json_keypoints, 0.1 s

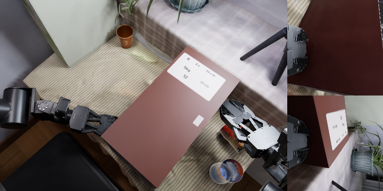R 532 -207 177, 34 90 -29, 94 -35 0, 0. L 273 8 64, 53 -81 -25, -84 -54 0, 0. Camera 189 -185 768, 30 28 -91, 68 -73 0
{"right": {"points": [492.0, -315.2, 211.0, 522.9, -204.0, 176.8, 541.6, -211.0, 176.8]}, "left": {"points": [210.1, 105.6, 94.4, 264.7, 2.6, 64.3, 281.6, 13.4, 64.4]}}

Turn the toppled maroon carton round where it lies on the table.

{"right": {"points": [493.3, -323.9, 211.6, 524.0, -212.5, 177.9, 542.8, -219.4, 177.8]}, "left": {"points": [208.3, 112.9, 92.5, 262.0, 9.2, 63.0, 278.9, 19.9, 63.0]}}
